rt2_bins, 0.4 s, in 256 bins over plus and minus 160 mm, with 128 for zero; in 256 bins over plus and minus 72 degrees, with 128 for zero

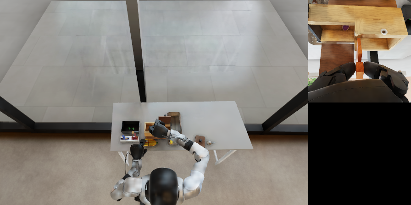R 375 40 183, 76 11 -64, -12 99 3, 11, tips -18 90 121, -16 108 113, -53 60 56. L 280 111 57, 62 -38 -68, 74 0 67, 50, tips 5 53 129, 5 111 133, 42 40 59. Camera -97 22 1204, 53 4 -85, 5 -100 -1

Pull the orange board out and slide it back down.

0 128 128 126 128 128 128 255 128 128 128 128 128 128 128 128 128 128 128 128 128 128 128 103 128 128 128 128 128 128 128 128 128
